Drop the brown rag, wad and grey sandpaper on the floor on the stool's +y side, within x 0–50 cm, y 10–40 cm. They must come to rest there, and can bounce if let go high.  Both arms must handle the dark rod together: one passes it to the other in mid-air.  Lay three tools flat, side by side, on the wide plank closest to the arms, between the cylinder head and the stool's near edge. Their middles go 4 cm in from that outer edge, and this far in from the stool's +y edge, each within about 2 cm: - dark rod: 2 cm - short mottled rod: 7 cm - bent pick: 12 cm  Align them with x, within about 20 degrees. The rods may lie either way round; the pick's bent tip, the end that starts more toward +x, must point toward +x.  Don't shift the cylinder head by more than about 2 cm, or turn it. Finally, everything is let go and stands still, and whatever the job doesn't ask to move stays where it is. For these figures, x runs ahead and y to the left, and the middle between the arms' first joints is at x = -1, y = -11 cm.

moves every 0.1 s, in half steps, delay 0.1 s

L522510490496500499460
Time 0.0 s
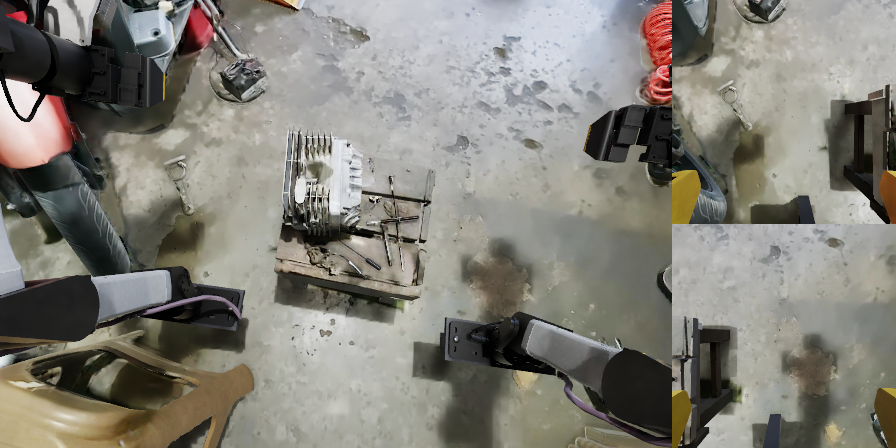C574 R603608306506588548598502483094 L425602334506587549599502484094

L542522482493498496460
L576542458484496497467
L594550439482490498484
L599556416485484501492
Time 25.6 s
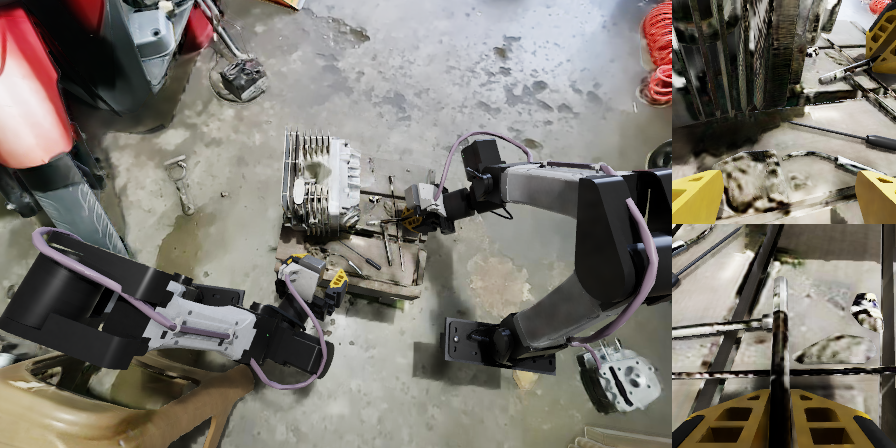C574 R538681304420559490492506600008 L495669279545537581589488456069

R500500500500500500492 L470542516505506526500
R500500500500500500492 L471548511505504526500
L470550506505504527500
L468550506505504527500
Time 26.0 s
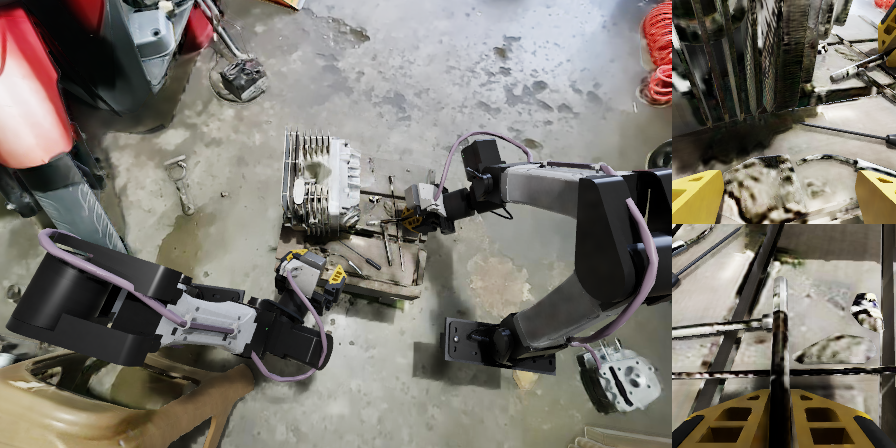C574 R538681304420559490492506600008 L494671281543538582589495455069

L468548506503502525500
L466548507503502525500
L466548507503502523500
L466546507503502523500
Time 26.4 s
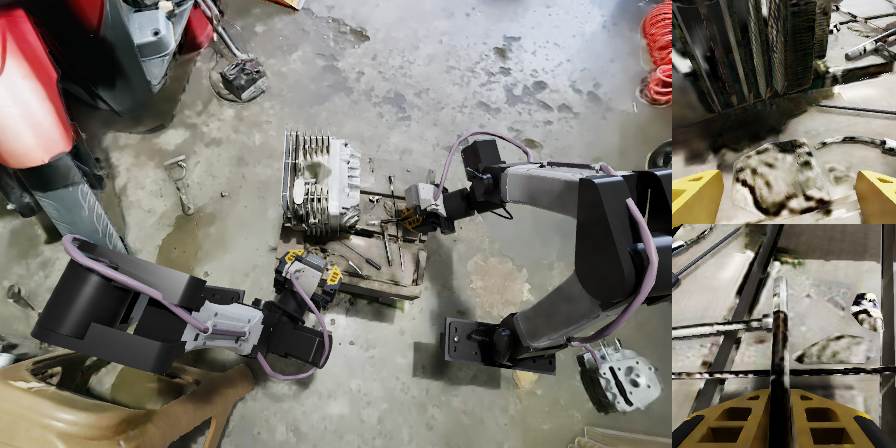C574 R538681304420559490492506600008 L492675281540539583589504455069

L466542505502502523500
L467542503498502522500
L471542500494504521500
L471542500494504521500
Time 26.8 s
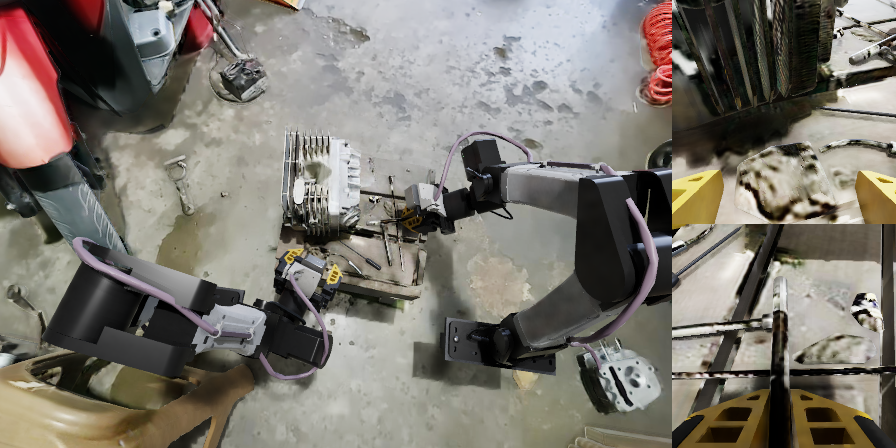C574 R538681304420559490492506600009 L492675282540536585590505456069

L471542500494504521500
L471542500494504521500
L471542500494504521500
L471542500494504521500
L471542500494504521495
L471542500494504521495
L471542500494504521495
L471542500494504521495
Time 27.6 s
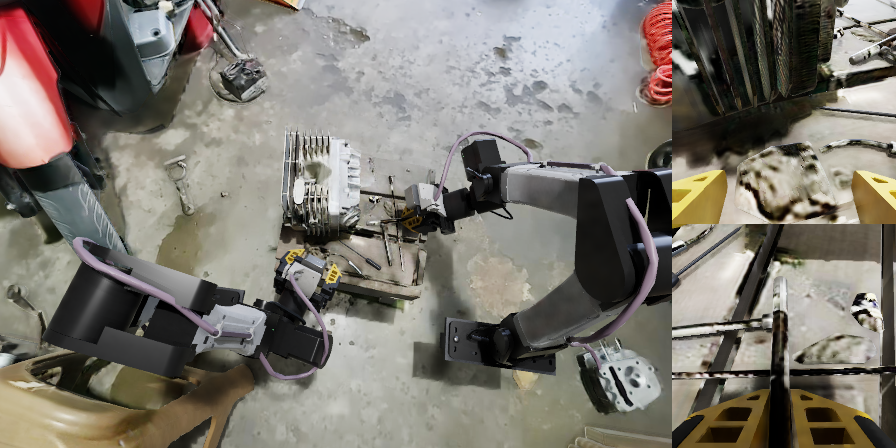C574 R538681304420559490492506600009 L492675282540535585590505456064

L471540500494504521495
L471540500494504521495
L471540500495504524495
L471540500493504523495
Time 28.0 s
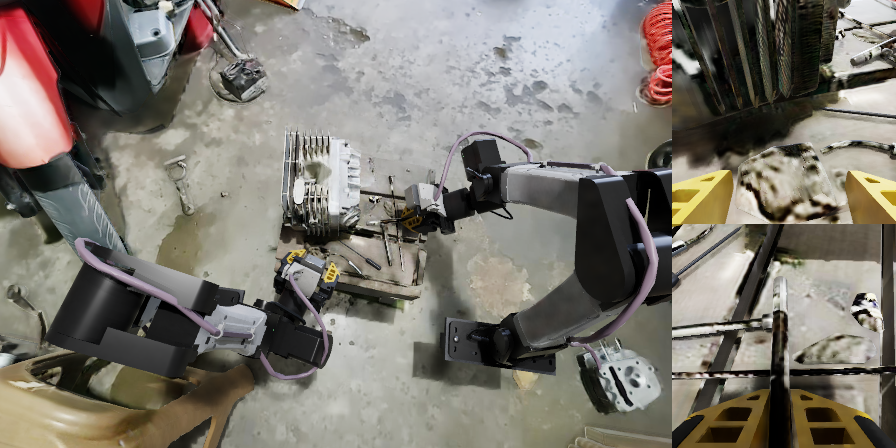C574 R538681304420559490492506600009 L492675282539535585590504457057

L471540500493506523495
L471540500493506523495
L471540500493506523495
L474538499493506523495
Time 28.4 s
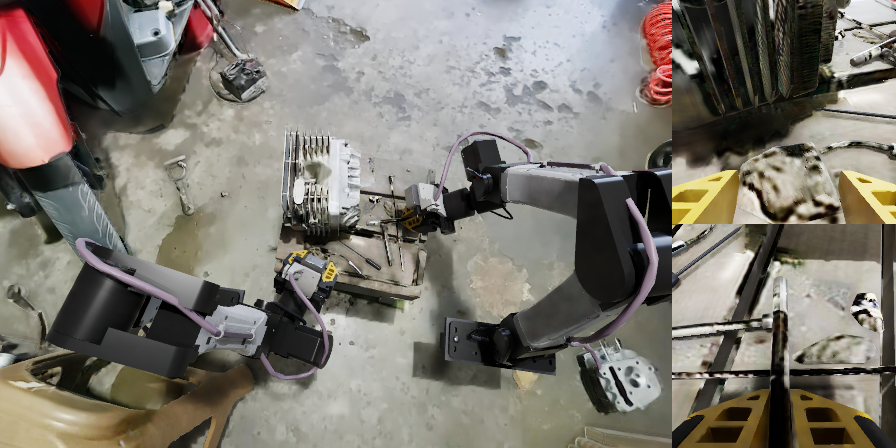C574 R538681304420559490492506600009 L492675282539535585590504457051

L474538499493506523495
L471540500493506523495
L471540500495506524495
L471540500495506524508
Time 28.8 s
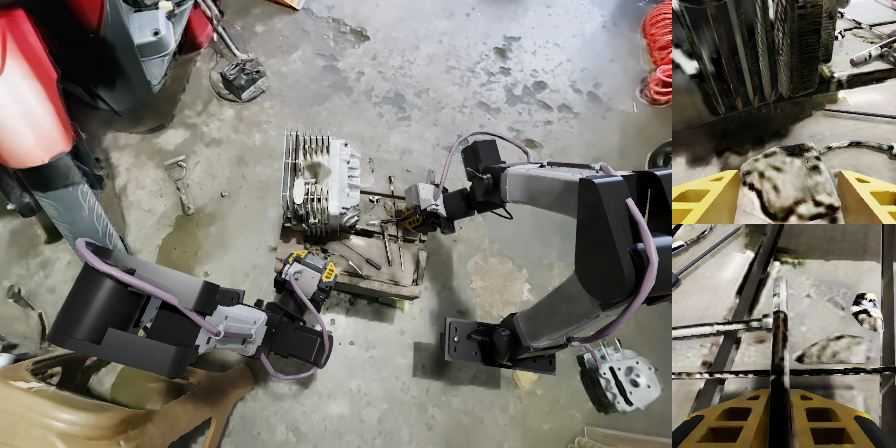C574 R538681304420559490492506600009 L492675282539535585590504457050

L471538500493506523500
L471540500493506523500
L474538499493506523500
L474538499493506523500
L472540498493506523500
L471540500493506523500
L471540500493506523500
L485516495490506510500
L500492490486506497500
L500464478478508485500
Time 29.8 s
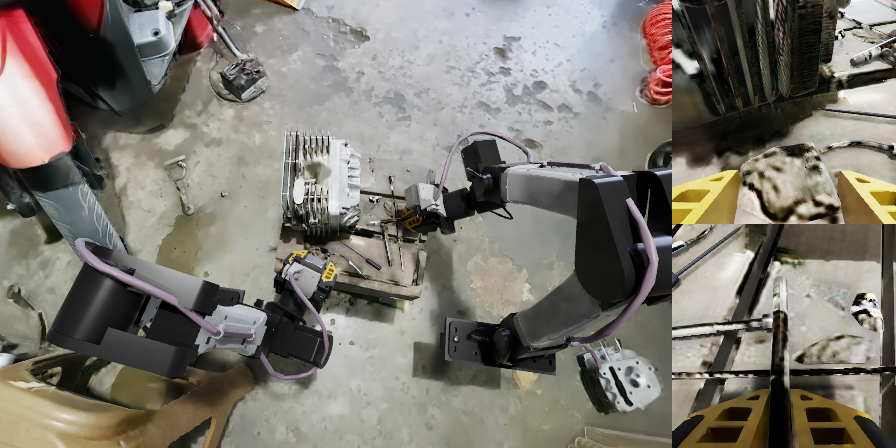C574 R538681304420559490492506600009 L492675282540536584590504456050

L503440466475510474500
L482446460475508481500
L458468455478508496500
L444482464479504502500
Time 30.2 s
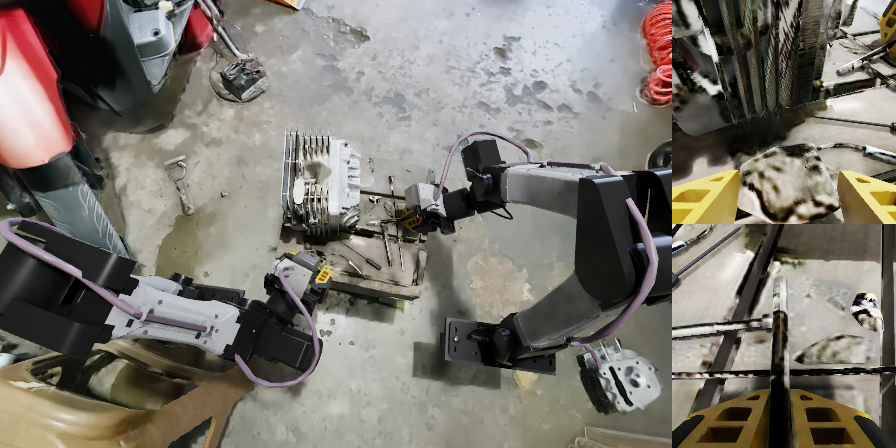C574 R538681304420559490492506600009 L488667279543543579588501452050

L445478469478500500500
R501476506506500499492 L432476494472490509500
R502452513514500501492 L416478520465480522500
R499428496510498492492 L401492533453474531500
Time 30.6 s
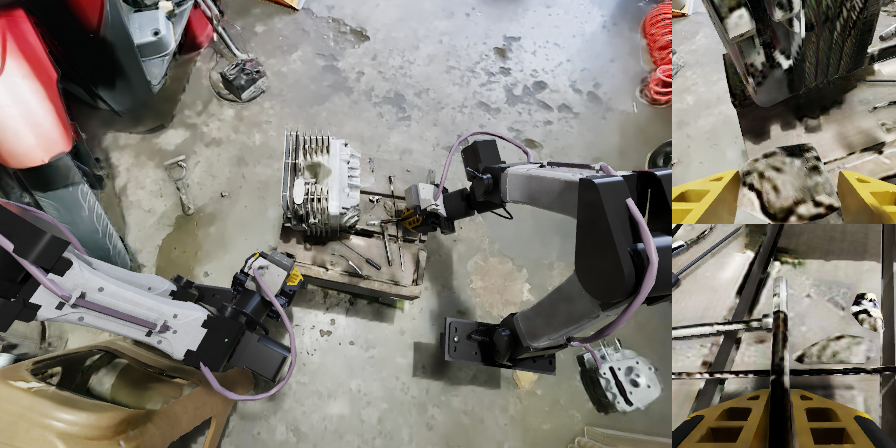C574 R538680304420559490492506600009 L473663279535553577587513452050

R494412478501496486492 L393504536443472541500
R476434456508498469492 L407514518437486538500
R462458447517500456492 L427516498437502530500
R448476432519512459492 L452512484442520515500
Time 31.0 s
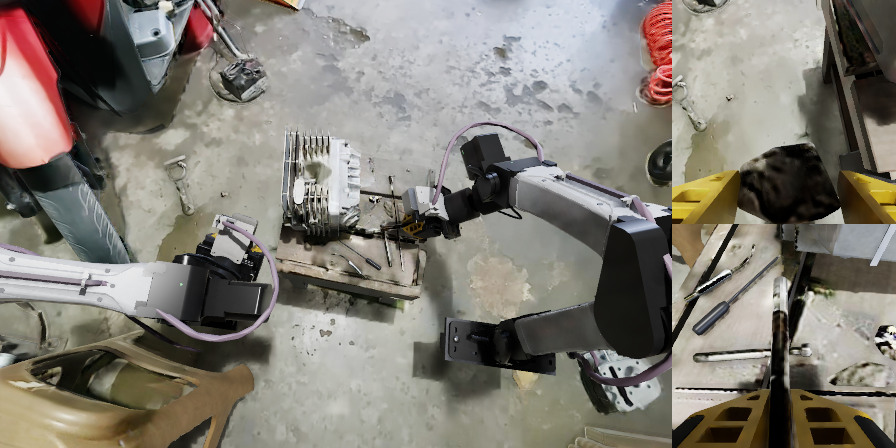C574 R535670296426566487487506599009 L454662289506576564593519469050

R446488434515526466492 L469504480451528502500
R440482445509538484492 L487496483463536491500
R434472454502544498492 L498488487473540482500
R433462460495546513492 L509478504488540479500
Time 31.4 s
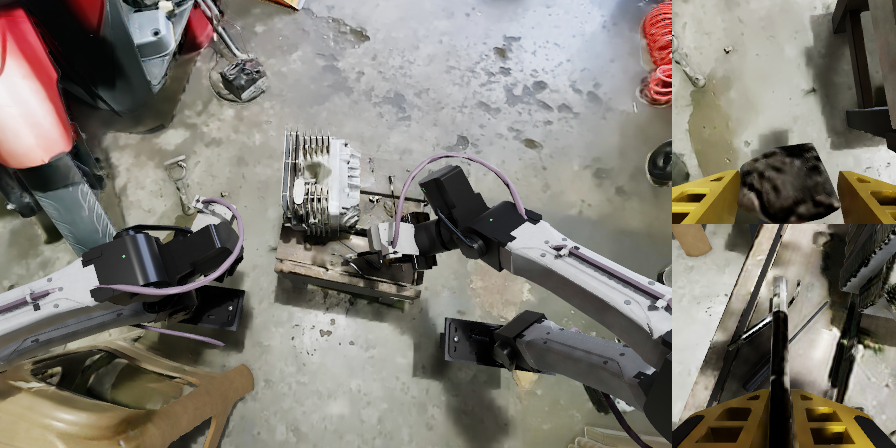C574 R523666283435576497488494599009 L445663289506589545593511466050

R431456456489544522492 L515470517500540478500
R442454456484538527492 L514464552512532480500
R449454457480534529492 L510460580520522484500
R466462469481530523492 L497484606512506492500
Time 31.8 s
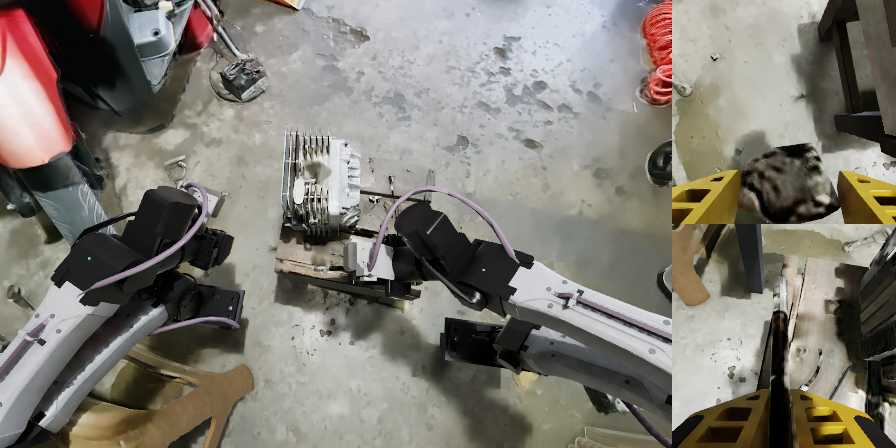C574 R510660274426568504502496600009 L441660296516588545593502464050

R474466476484524519492 L486510620500492498500
R487476493491520513492 L478538620490484500500
R495482503496514507492 L476548618488480500500
R498486508499510504492 L481560613488480498500
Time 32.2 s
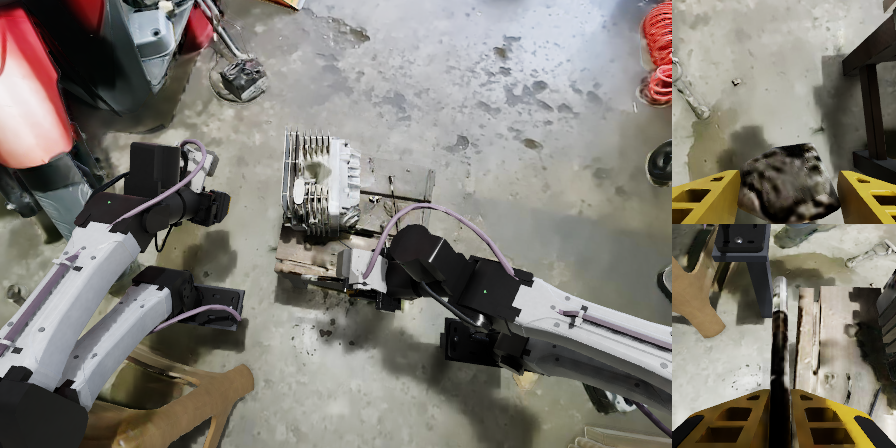C574 R506657269422562505510504599009 L437665316510589545596503472050

R498484508501508504492 L485568613490482498500
R498484508503506505492 L490586608490484498500
R498484508503506505492 L495600605490484498500
R498484508505506505492 L500618592490486498500
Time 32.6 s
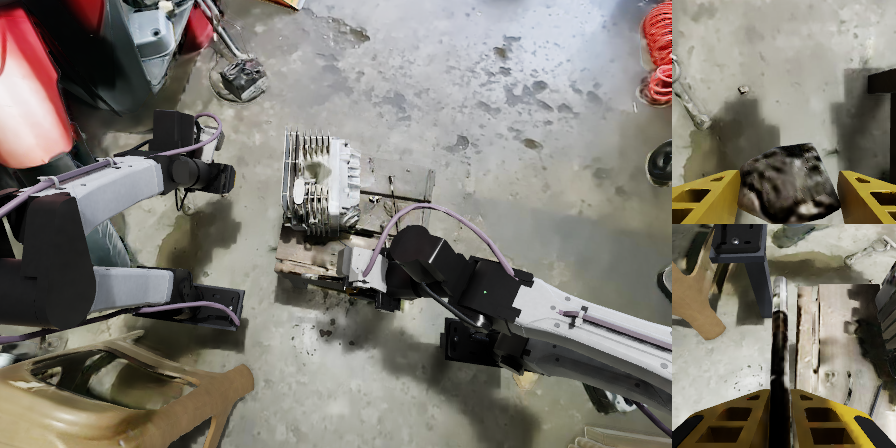C574 R506657269422562506512505599009 L434680334506592539598502479050

R498484508505504505492 L503630584492488498500
R498484508505504505492 L509642565492490498500
R498484508505504505492 L512650551490492498500
R498484508505504505492 L517654528490494498500
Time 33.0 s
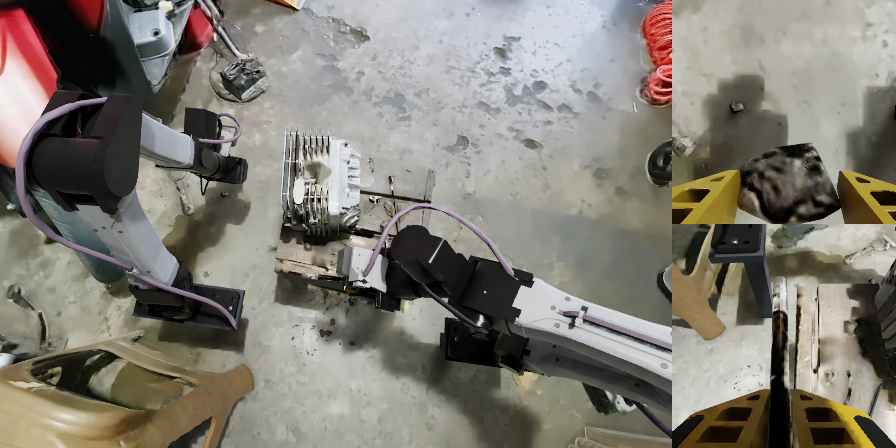C574 R506657269422562506512505599009 L435704347504594534599502483050

R498484508505504505492 L517658516492494498500
R498484508505504505492 L517652495492496498500
R499486506503504505492 L520646482492496498500
R499492504 L518622473494498499500
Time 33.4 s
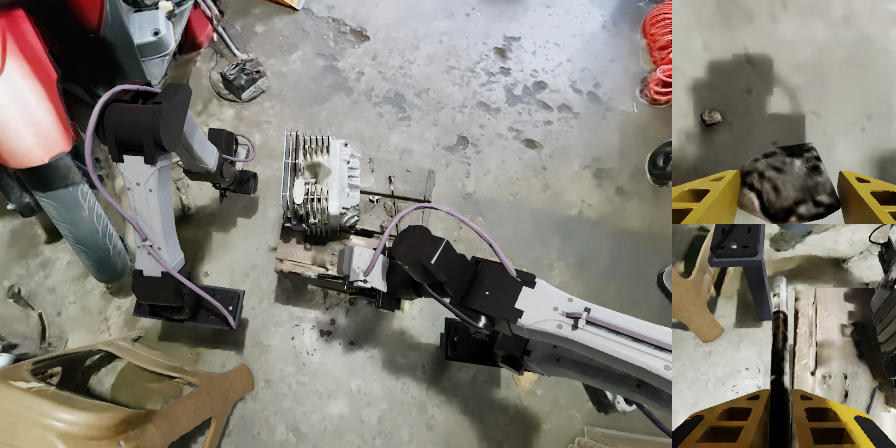C574 R506656269421561508513504599009 L435734349503596528599501485050

R500496502 L518602473
L515574478498498500500
L514554482
L512530492
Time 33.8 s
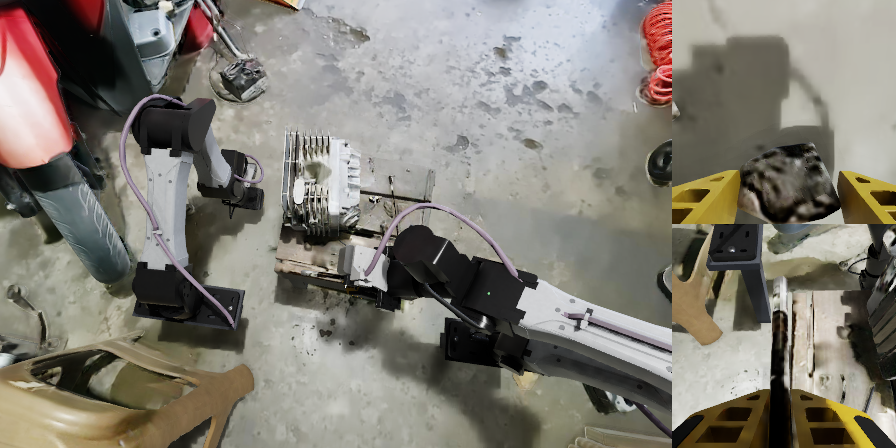C574 R506656270421561508513504599009 L436748344502597526599502485050

L513516498
L512508500
L514506503
L513506498
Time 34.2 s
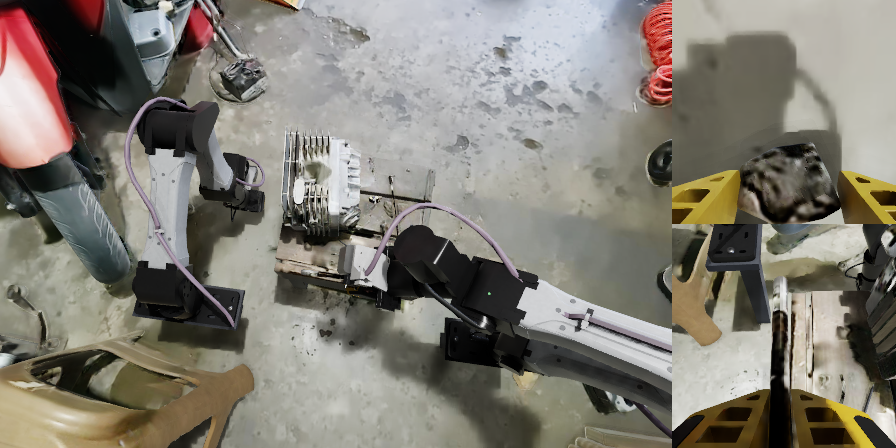C574 R506655270421560508514504599009 L436749344502596526599502485050

L513506498
L513506498
L513506498
L513506498
L513506498
L513506498
L511506498
L507504497
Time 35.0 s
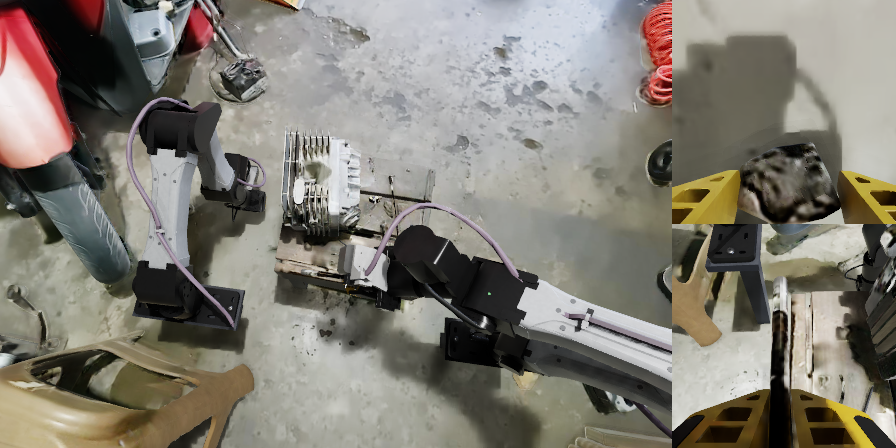C574 R506655270421560509514504599009 L437749344503596527599502485050

L502502498
hold
hold
L500500500500500500514
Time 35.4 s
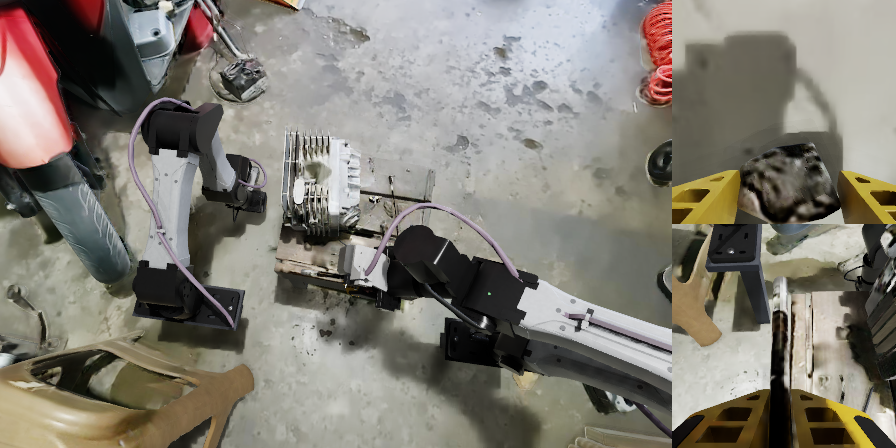C574 R506655270421560509514504599009 L437750344503596527599501486050

hold
L500480508500502500494
L501460516500502498487
L500420529504504499493
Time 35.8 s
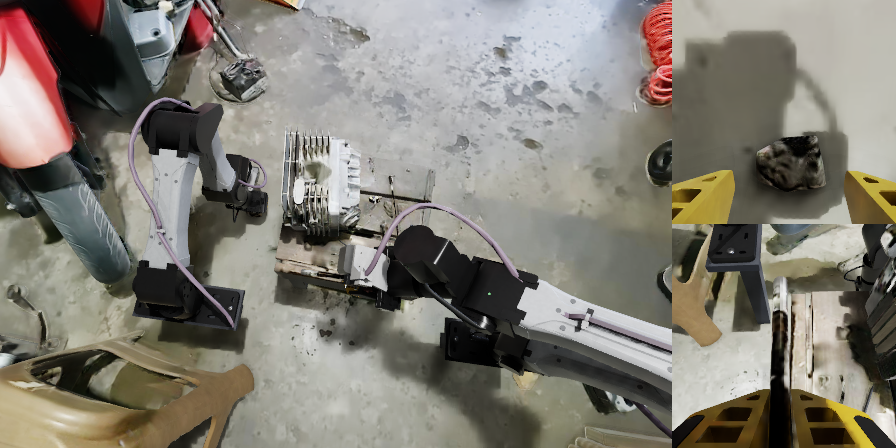C574 R506655270421560509514504599009 L437750343502597525599501486054

L500380549511506496500
L497340556515508495500
L494324548515512495500
L489316522515514495500
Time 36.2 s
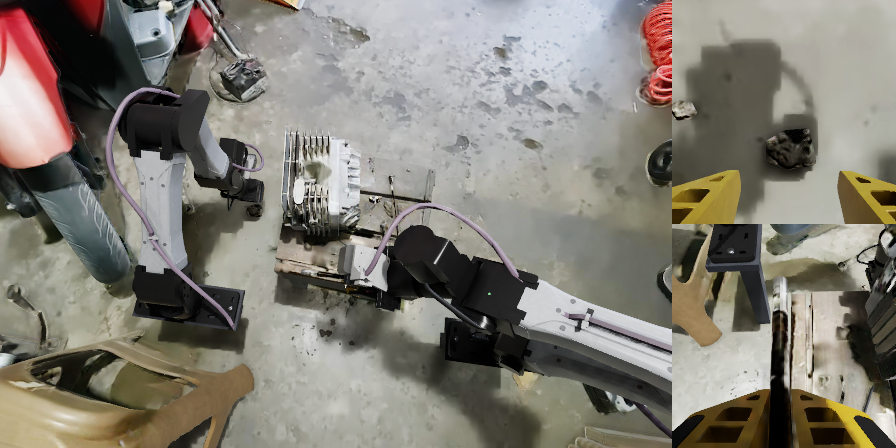C574 R506655270421560509514504599009 L437733347503597526599501484050

L486316507517514495500
L486320479515516495500
L485326462515518495500
L490334441515522495500
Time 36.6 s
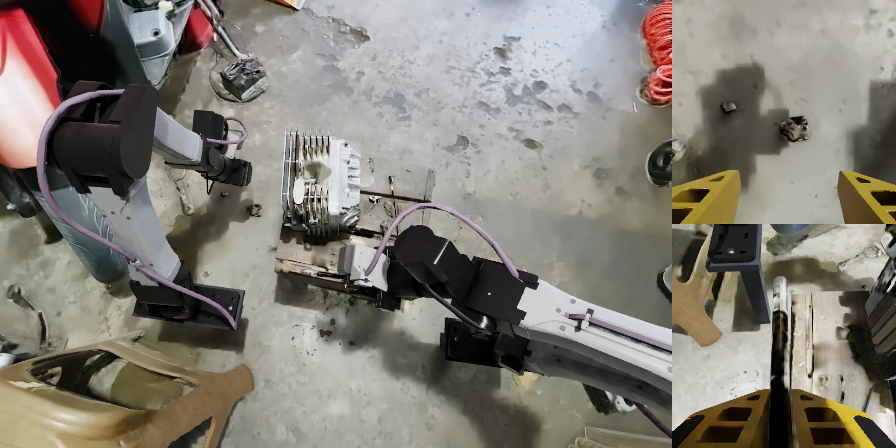C574 R506655270421560509514504599009 L435703347505595531598501480050

L494342427515526495500
L506356409513536496500
L514366399513544498500
L525380389508556500500
